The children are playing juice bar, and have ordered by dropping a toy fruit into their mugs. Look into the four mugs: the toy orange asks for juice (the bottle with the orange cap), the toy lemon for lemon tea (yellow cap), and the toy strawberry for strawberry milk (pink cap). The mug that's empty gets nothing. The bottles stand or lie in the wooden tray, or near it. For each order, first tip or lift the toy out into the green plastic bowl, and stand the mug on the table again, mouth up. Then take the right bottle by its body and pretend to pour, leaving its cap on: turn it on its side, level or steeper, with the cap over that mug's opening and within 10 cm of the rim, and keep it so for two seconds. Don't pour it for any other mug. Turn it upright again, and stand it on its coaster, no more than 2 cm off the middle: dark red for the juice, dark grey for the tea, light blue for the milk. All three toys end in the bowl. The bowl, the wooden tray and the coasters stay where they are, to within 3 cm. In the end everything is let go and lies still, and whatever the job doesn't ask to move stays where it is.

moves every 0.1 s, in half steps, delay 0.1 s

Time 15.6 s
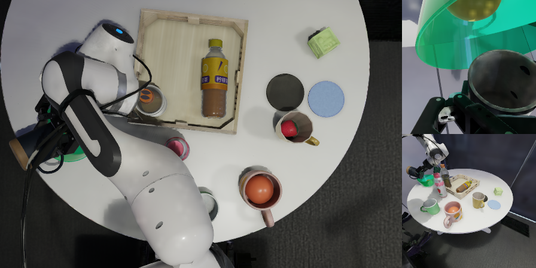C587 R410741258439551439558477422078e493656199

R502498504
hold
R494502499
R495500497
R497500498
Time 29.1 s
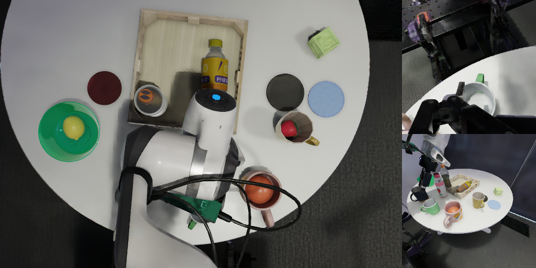C587 R495731220484577439409513540088e492602171

R509492482509538496500
R506490483507530497500
R503488483507528497500
R502488485507526497500
R504488486507528497500
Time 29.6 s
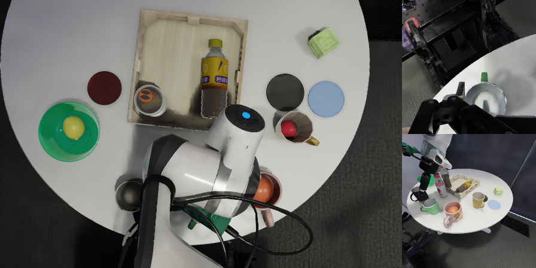C587 R498732219475580445418513555088e494599168

R507488485507528497500
R507488485506528499500
R501486487504522498500
R496486488503516499500
R491486492503510499500
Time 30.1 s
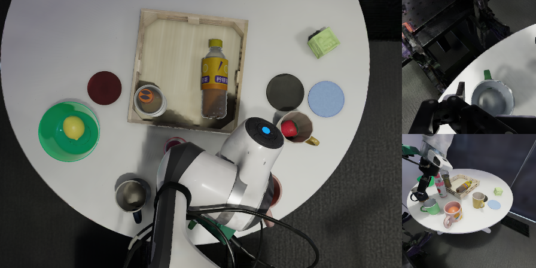C587 R501732218470581450425512565088e496597165

R488486493503508499500
R490488494501508498500
R490488494501508498500
R491488495
R493490496
